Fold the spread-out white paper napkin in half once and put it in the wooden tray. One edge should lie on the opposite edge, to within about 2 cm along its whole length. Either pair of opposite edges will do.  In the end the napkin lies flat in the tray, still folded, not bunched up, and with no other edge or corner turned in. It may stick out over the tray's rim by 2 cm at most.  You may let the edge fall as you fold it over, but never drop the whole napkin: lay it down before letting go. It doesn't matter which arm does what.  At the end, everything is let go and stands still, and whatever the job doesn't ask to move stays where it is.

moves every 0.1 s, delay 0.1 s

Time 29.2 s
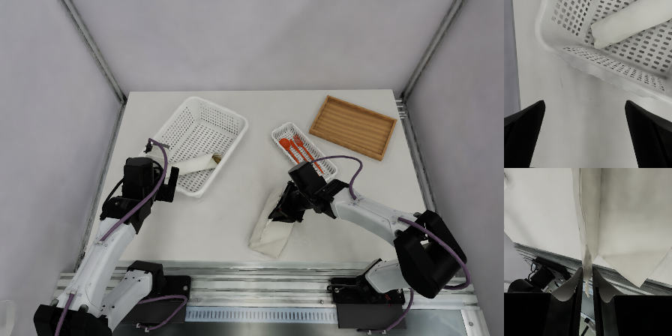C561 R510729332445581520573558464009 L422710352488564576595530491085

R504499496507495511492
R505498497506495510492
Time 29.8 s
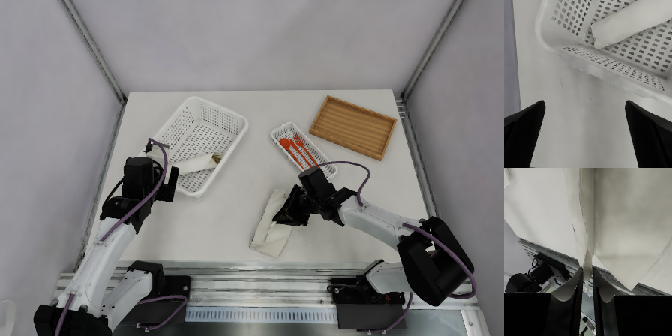C561 R514732331439577521569564467009 L422710352488564576595530491085

R501495497506495508492
R499493498506495507492
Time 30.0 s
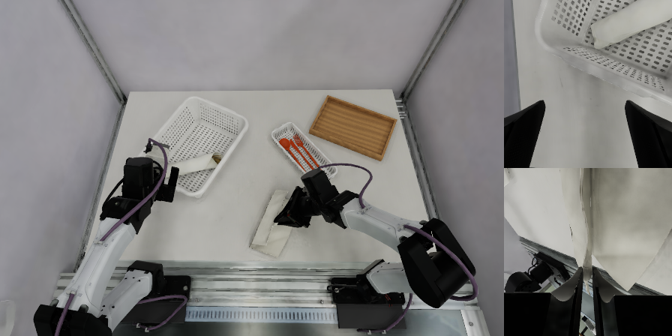C561 R515732330438575522568565467009 L422710352488564576595530491085

R497492499506495506492
R497492499505496506492
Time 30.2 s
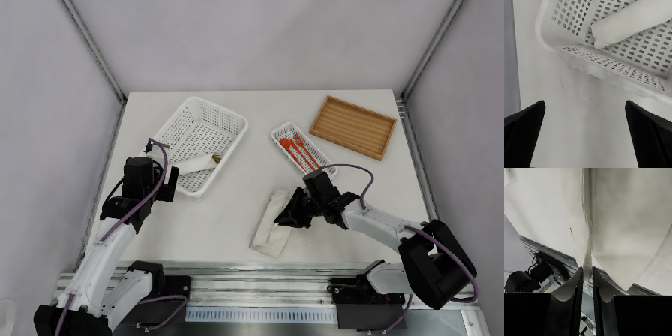C561 R515732330437574522567567468009 L422710352488564576595530491085

R497493499504496505492
R498494498504496505492
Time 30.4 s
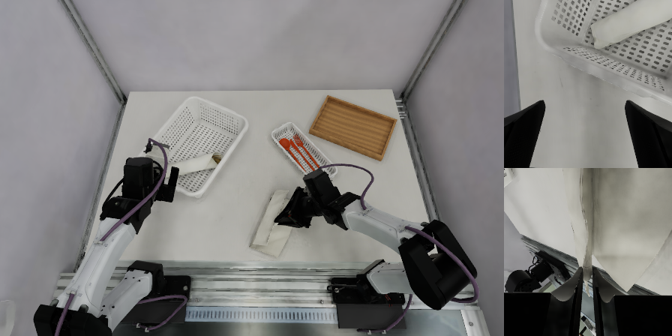C561 R515732330437574523567567468009 L422710352488564576595530491085

R498493499504496505492
R498493499504496504492
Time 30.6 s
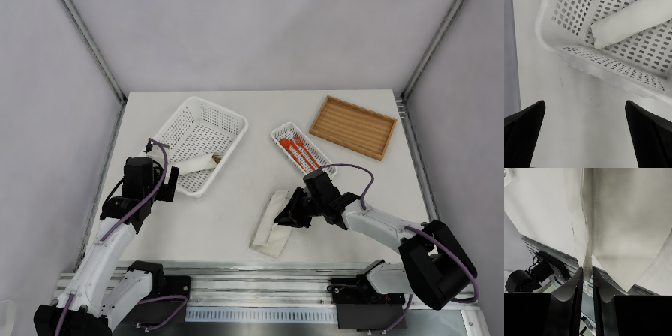C561 R515732330436574523567567468009 L422710352488564576595530491085

R498493499504496504492
R498494498504496504492
R498493498504496504492
R498494498504496504492
R498494498504496504492
R498494498504496504492
R498494498504496504492
R498494498504496504492
R498494499503497504492
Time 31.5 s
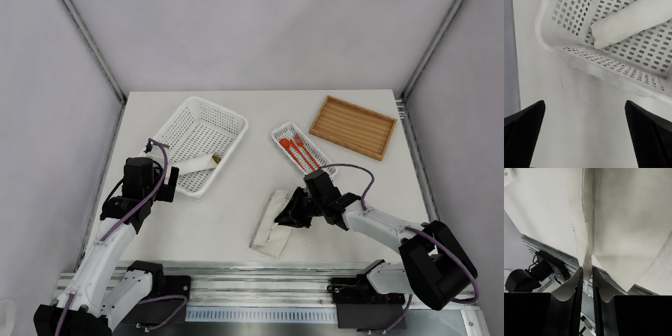C561 R515732330436573523567568469009 L422710352488564576595530491085

R498495500502498503492
R498497500
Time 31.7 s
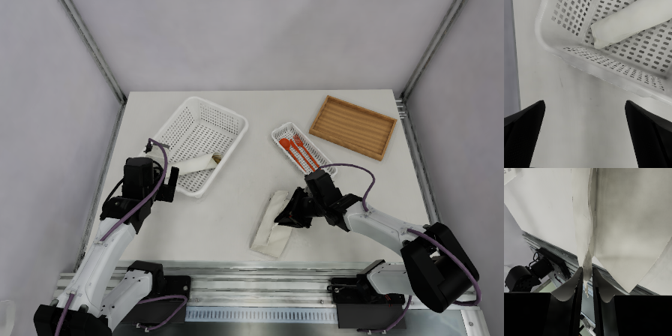C561 R515731330434572523566570472009 L422710352488564576595530491085

hold
hold
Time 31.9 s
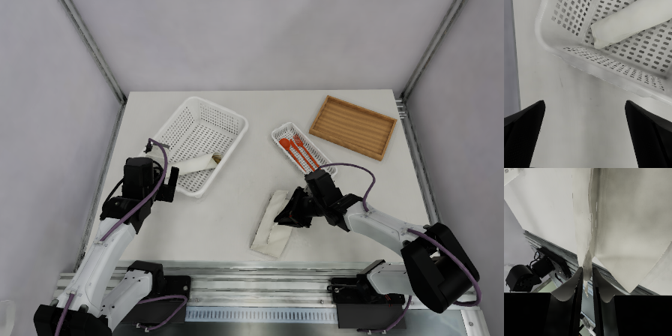C561 R514731330434571523565570472009 L422710352488564576595530491085

hold
R499500500500499501528
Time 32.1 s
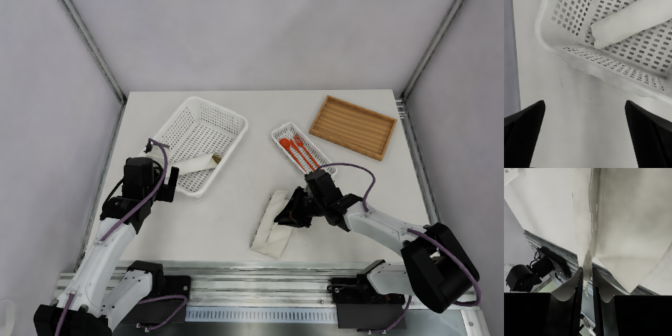C561 R514731330433571523565570472009 L422710352488564576595530491085

R499500500500499501528
R500500499500499500525
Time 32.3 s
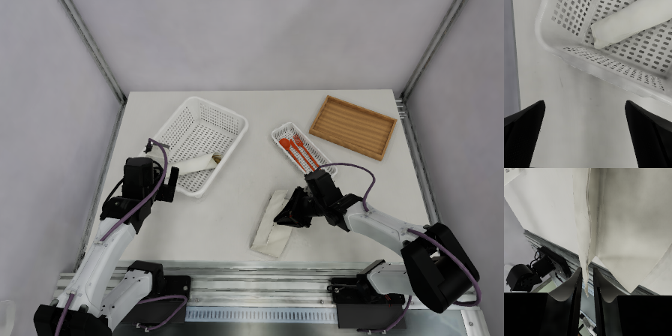C561 R514730330433571523565571472022 L422710352488564576595530491085

hold
hold
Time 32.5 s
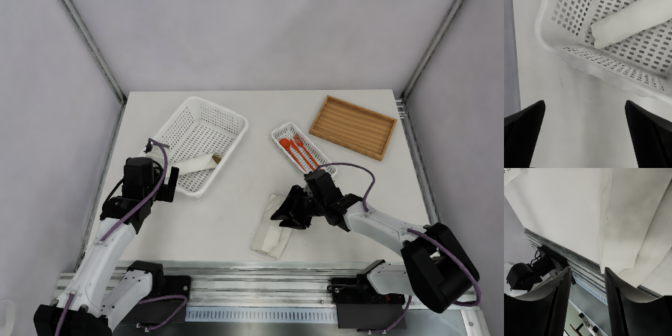C561 R514730330433570523565571473035 L422710352488564576595530491085

hold
hold
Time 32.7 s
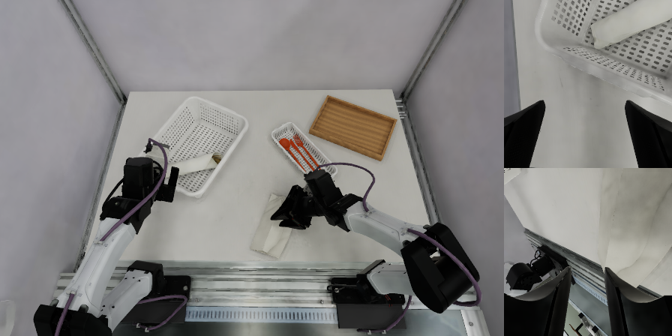C561 R514730330433570523565571473035 L422710352488564576595530491085

hold
hold
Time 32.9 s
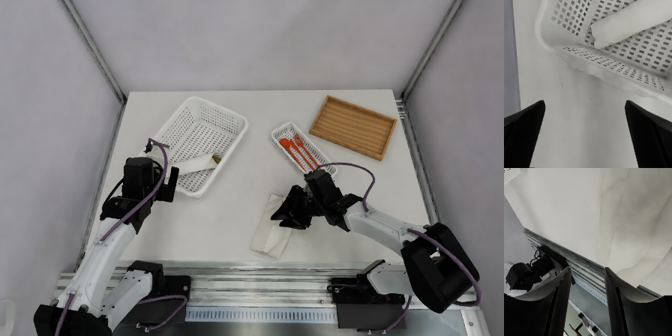C561 R514730330433570523565571473035 L422710352488564576595530491085

hold
hold
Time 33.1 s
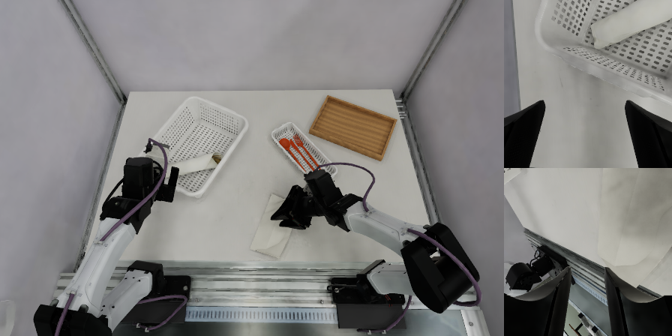C561 R514730330433570523565571473035 L422710352488564576595530491085

hold
hold
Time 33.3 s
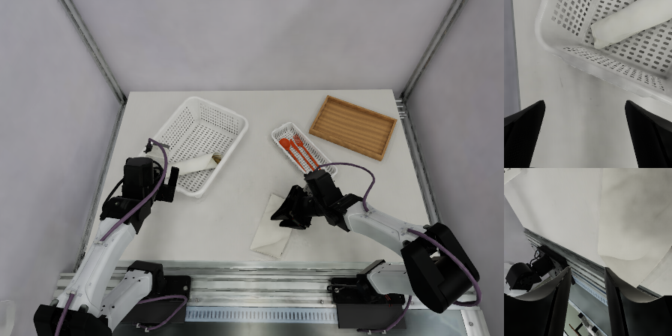C561 R514730330433570523565571473035 L422710352488564576595530491085

hold
R503503499498501496500
